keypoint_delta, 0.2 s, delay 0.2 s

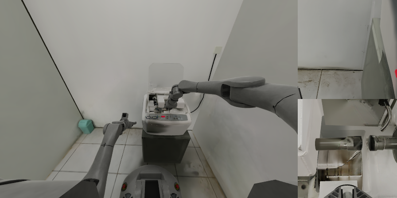R 209 543 715, 2 86 50, 100 0 -4, 12. L -190 647 623, 2 66 75, 100 -2 -1, 119. Base. Camera 1452, 0 51 86, 100 -1 0

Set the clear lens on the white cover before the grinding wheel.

R486510511505500500494500500 L500500500 B500500500
